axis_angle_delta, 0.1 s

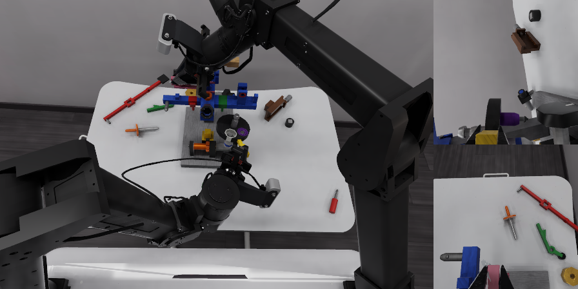R 397 71 256, 1 72 -69, 100 -2 -1, 8. L 286 -75 151, 86 -44 -26, -22 15 -96, 13. Camera 0 -1 700, 48 -2 -88, 1 -100 3

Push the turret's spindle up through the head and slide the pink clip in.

right position: 0.0 0.0 0.0; rotation: 0.04 0.31 0.95 0.1; gripper: 0.0
left position: 2.6 1.9 0.2; rotation: -0.38 -0.75 0.54 10.2; gripper: 0.0
